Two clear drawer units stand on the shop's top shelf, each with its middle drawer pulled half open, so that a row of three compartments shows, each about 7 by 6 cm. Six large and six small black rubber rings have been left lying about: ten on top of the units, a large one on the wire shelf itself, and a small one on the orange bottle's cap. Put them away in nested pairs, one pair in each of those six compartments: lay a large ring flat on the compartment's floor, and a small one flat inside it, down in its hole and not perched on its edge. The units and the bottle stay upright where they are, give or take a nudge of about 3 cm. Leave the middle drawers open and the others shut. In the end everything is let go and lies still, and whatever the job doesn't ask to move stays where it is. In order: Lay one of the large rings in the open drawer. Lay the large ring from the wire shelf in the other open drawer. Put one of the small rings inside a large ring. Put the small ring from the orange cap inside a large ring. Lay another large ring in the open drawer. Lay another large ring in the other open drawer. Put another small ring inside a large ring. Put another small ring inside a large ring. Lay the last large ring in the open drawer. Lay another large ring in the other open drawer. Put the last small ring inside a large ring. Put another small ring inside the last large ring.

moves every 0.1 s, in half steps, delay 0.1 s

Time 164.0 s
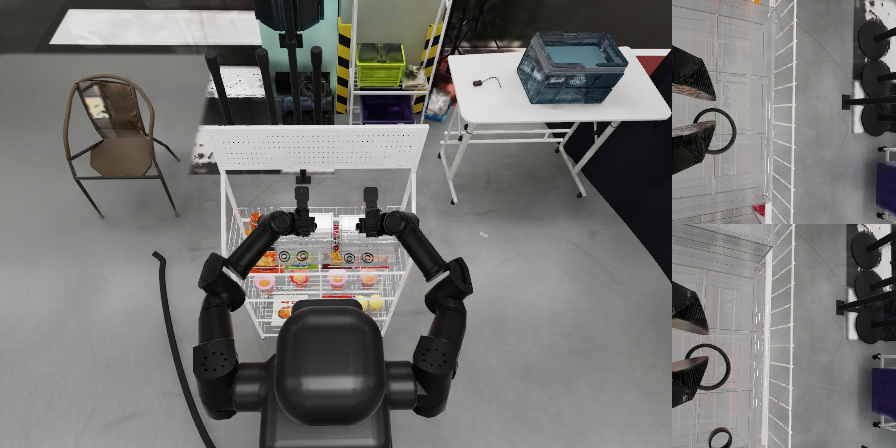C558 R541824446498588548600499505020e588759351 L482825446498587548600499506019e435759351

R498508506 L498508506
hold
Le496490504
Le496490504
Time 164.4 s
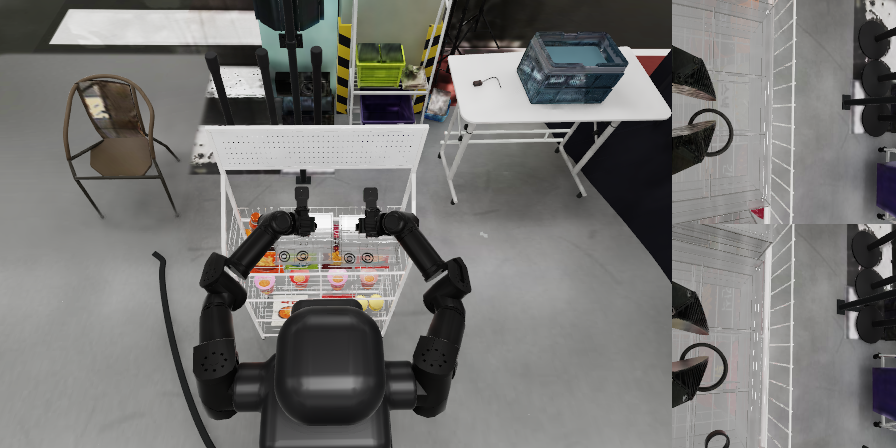C558 R541826447498588548600499505020e588759352 L483826446498588548600499506019e436759352

L496498504
hold
hold
hold
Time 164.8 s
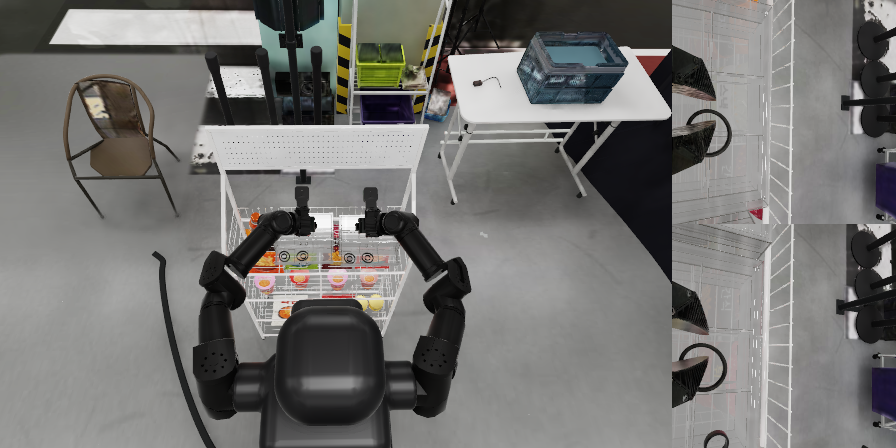C558 R541826447498587548600499505020e587759352 L482826447497587549600500506019e435758352

hold
hold
hold
R500500500500500500480 L498500500500500500481
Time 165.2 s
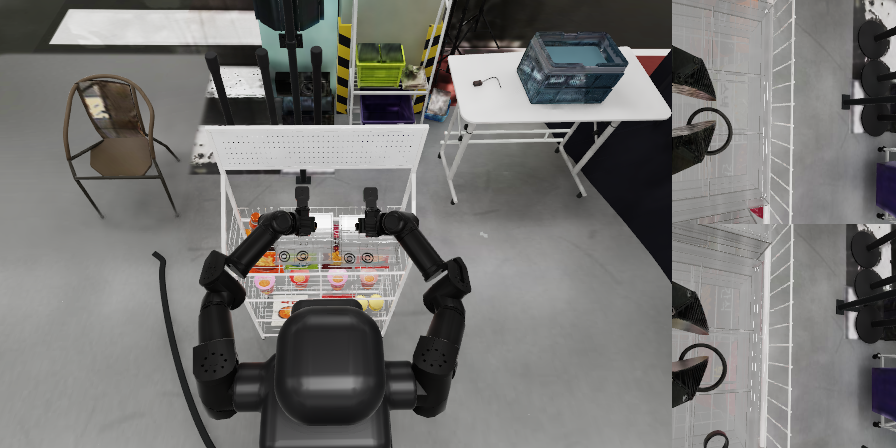C558 R541826447498587548600499505020e587759352 L482826447498587549600500506019e435758352

R500500500500500500480 L498500500500500500481
R500498500500500500487 L500498500500500500487
hold
R502478492 L502480494
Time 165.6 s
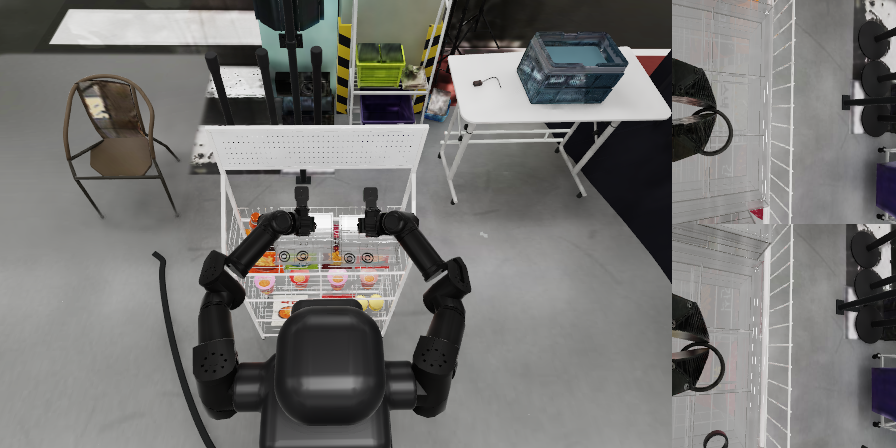C558 R541825447498587548600499505005e588759352 L482826447498587549600499506004e435758352

R503460486 L503462486
R520458457 L516458457
R535466426 L527464427502502500497
R551484400504500500497 L543484400504504498497
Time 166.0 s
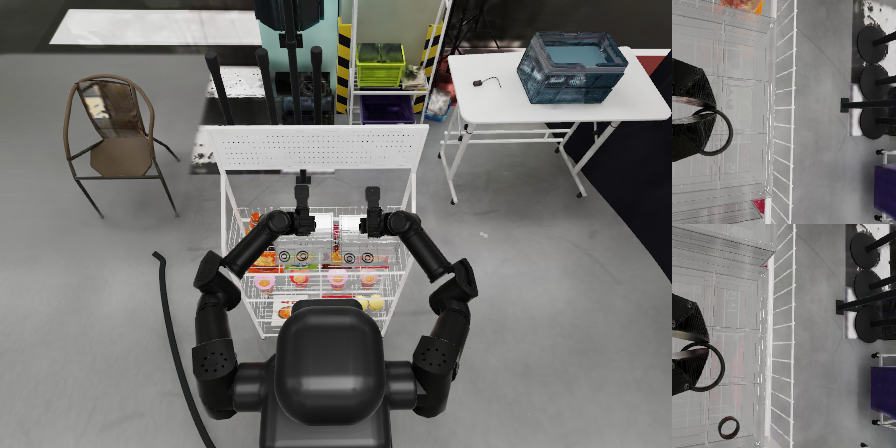C558 R544819441499588548600499504005e594759348 L483819441496587549600500507004e431759350

R547492390 L547494392
R546518408504498500497 L546524412504502498497e475540467
R543536434506498500497 L543542440506502498497e491528478
R540566468 L529570473
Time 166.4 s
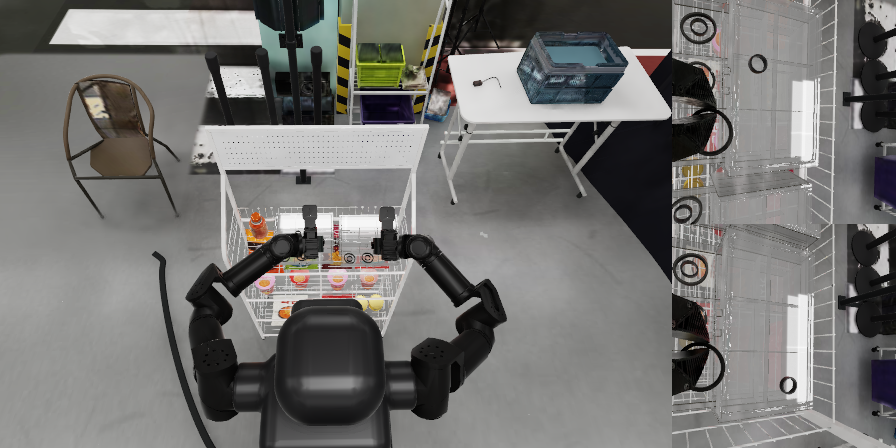C558 R554819423499586551600499504005e610764334 L491820424497585552600499507004e426768343

R536588492502500500497 L528588493502502500497
R524582503e495530476 L512580505
R516572501500502500497e489530483 L502568502
R502548504 L498546506
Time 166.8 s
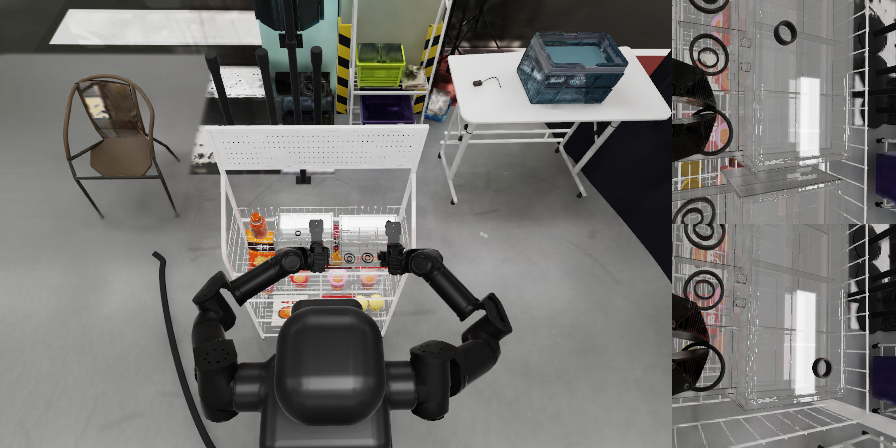C558 R560834422498584554600499505005e614768327 L495834423498584554600499505004e428773341

R504536502 L498538502
R500526500 L500528500
R500522498 L500522498
R500512498 L500512498
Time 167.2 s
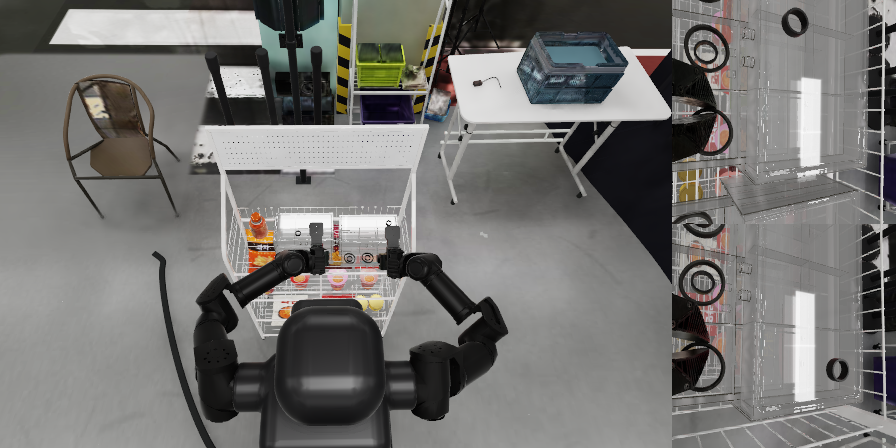C558 R560841422498584554600500504004e612771326 L495841424498584554600499506004e429774340

R500504498 L500506498
L500502498
hold
L500502498
L500502498
L500502498
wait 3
R502498500500500500514 L502498500502500500514
R504494500500500500507 L504494500502500500507
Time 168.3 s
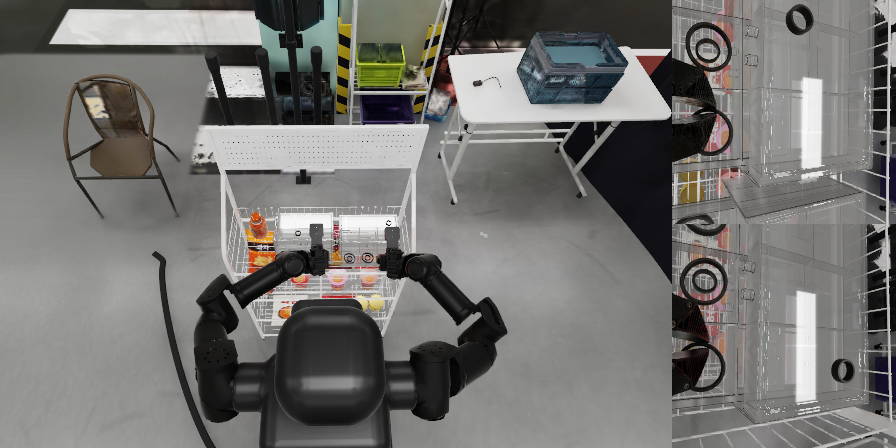C558 R560841422498584554600500504005e612771326 L495842424497584554600499506004e430775340

R504476496500500500505 L504480494500500500505
R500458492 L502468492
R504420492500504500500 L490438492
R506394492500508500500 L478414491498500500500
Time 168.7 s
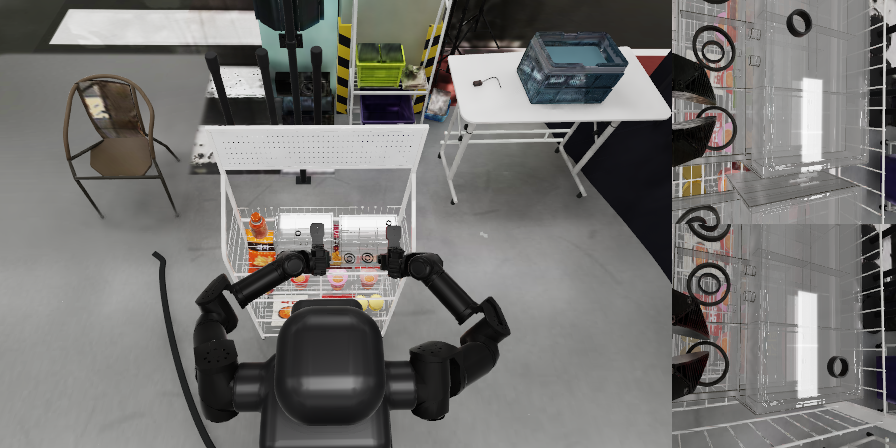C558 R561834419499586552600500503011e613769326 L495836421497585553600500506011e427773340

R507396516500510500500 L464406498
R507418532500512500500 L456408504500502500500
R507456570498514500500 L445438526498500500500
R507484600498514500500 L446460548
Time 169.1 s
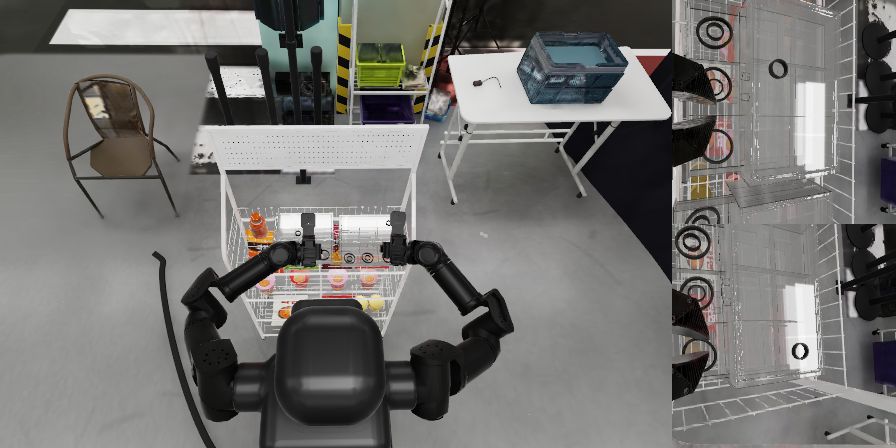C558 R562818425503586551600500494011e611765332 L487820422498586551600500505011e421767342

R509502607496514500500 L443488559498498500500e483452521
R509506603496514500500 L447500562496498500500e495452524
R509504574498512500500 L460502548
R506500548498508500500 L472504533
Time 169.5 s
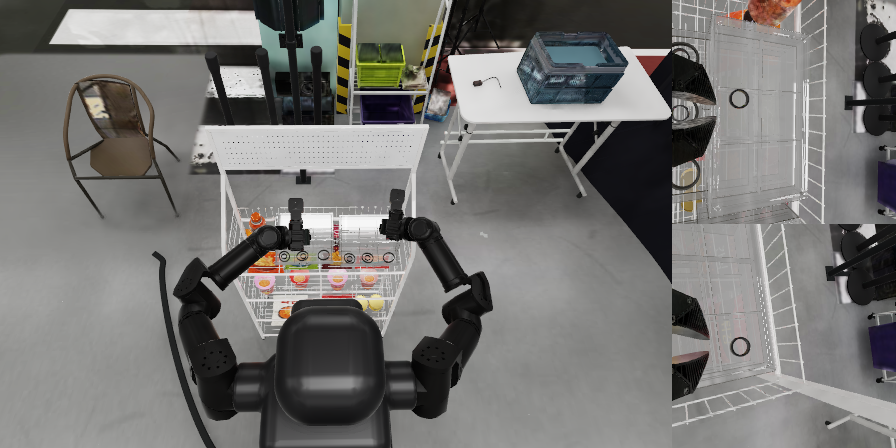C558 R563819443507587549599500486011e601762343 L478819431498587549600499506011e418761345

R505502522 L491502516
R502498508 L494498506
hold
hold
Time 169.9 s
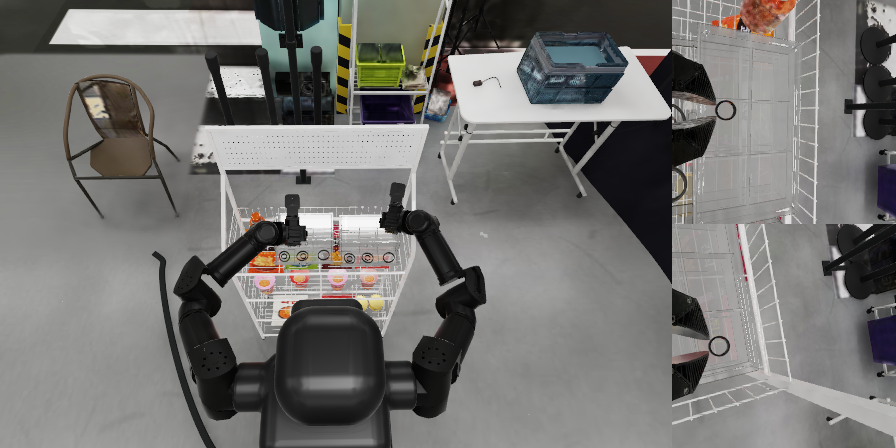C558 R563819447508588548599500484011e596759347 L476820434498587549600499506011e419759346

hold
R502510508500500500524 L500508508500500502523
R503518514500500500524 L499516514500500502523
R501520512500500500518 L499520514498500500518
R502514510500500500507 L497516512500500500507
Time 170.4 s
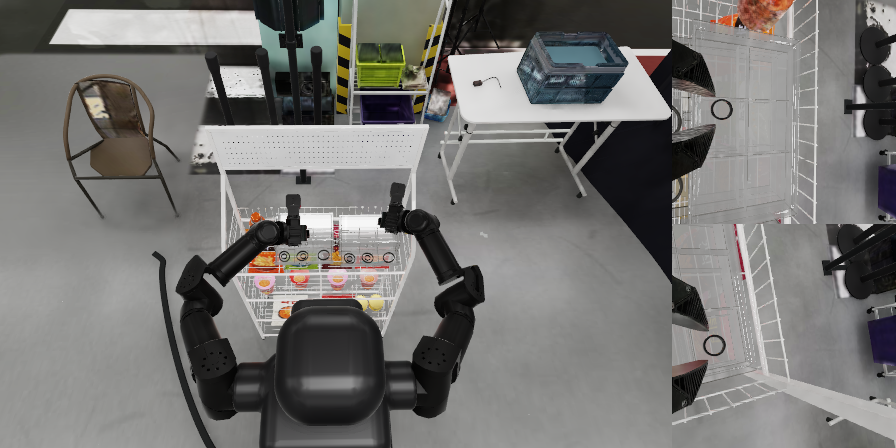C558 R564822449508587548599500484030e595759348 L476822436497587549600500506029e420759346

R502512510 L497512512
R502512510 L500512508
R502512508 L500512508
R502512508 L500512510
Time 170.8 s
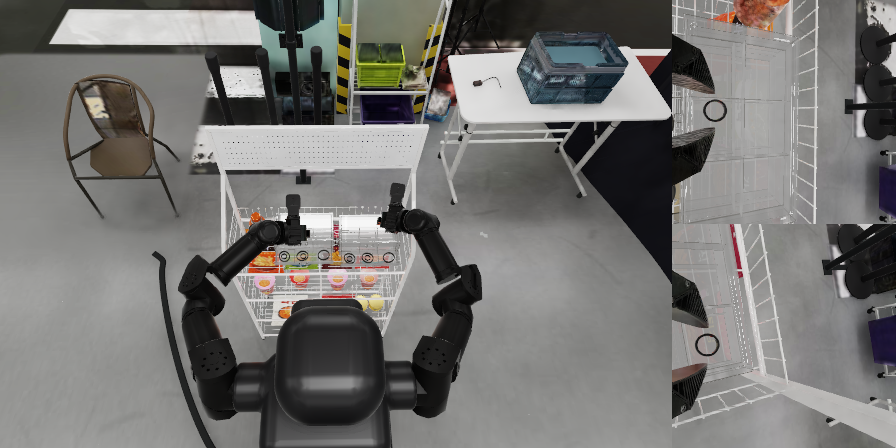C558 R564824451508588548599500484033e594759349 L475825437497587549600500506033e422759347

R500508506 L500508508
R498502504 L498502504
hold
hold
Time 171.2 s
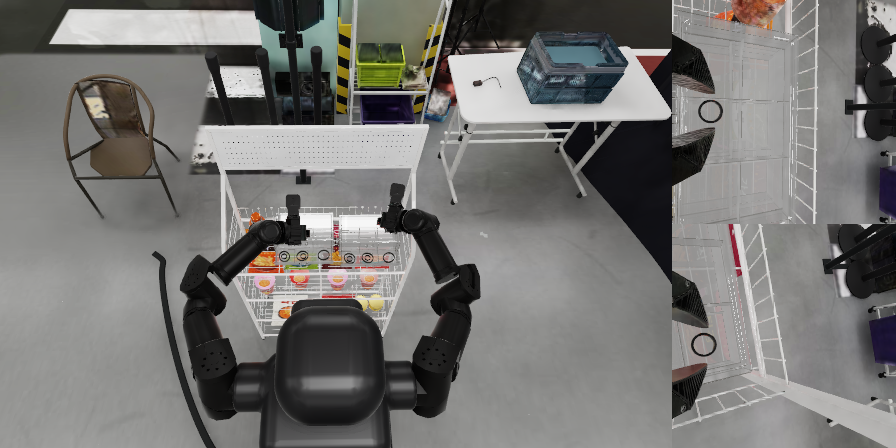C558 R564826452508588548599500484033e593758350 L475826438497587549600500506033e422759347

hold
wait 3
R500500500500500500480 L500500500500500500480
R500500500500500500480 L500500502500500500480
R500500500500500500484 L500500500500500500484
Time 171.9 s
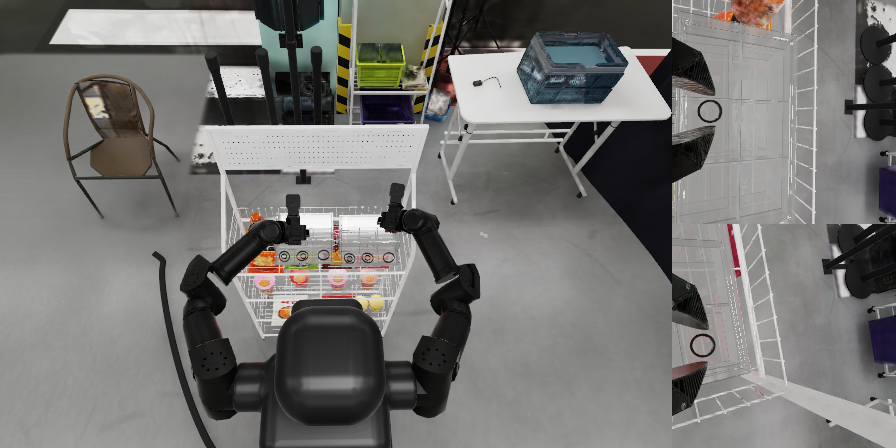C558 R564826452508588548599500484026e593758350 L475826439497587549600500506026e422759347

R500498500500500500492 L500498500500500500491
R500480492500500500492 L502482494500500500492
R499460486500500500493 L503464488498500500492
R500458452502498500490 L525456469502500498490
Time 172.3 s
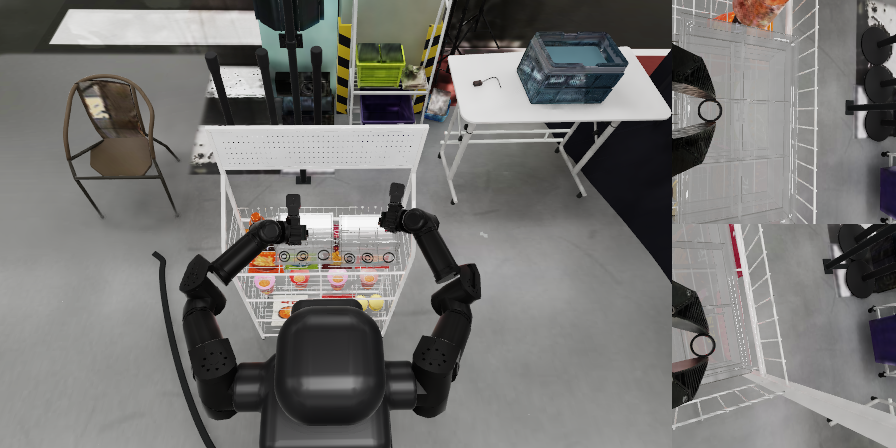C558 R564823451508588547599500484021e595759348 L475824437497588548600500506021e422759347

R502466416502494500490 L544460450
R503486388502488500490 L571484425502502498490
R499492380506484500490 L578498421504502500490
R501512394506484500490 L581528442
